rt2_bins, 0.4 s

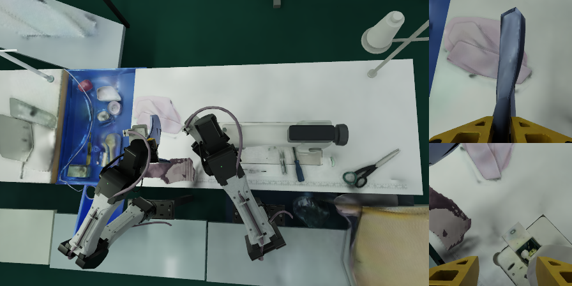R 267 -48 304, 33 44 -83, 75 -66 -5, 36. L 261 157 264, 64 9 -76, 9 -99 -4, 9. Camera 137 -209 1151, 13 15 -98, 3 -99 -14

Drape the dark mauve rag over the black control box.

0 124 143 122 132 127 154 158 132 154 150 116 128 121 255
